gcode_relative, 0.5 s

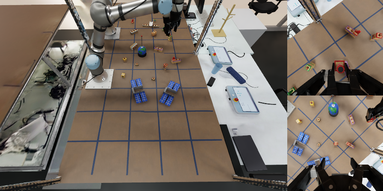R 652 -238 397, 0 0 -100, 72 69 0, 78. L 685 46 207, 20 -13 -97, -58 -81 -1, 31. Camera 434 -1131 991, -1 49 -87, 100 -1 -1

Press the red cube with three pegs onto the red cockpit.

T1 G91 G1 X0.1 Y-0.1 Z-0.2 A0.0 B0.0 C0.0 S77.7
T2 G91 G1 X-4.6 Y-134.2 Z-40.6 A-0.1 B0.1 C-5.3 S0.0
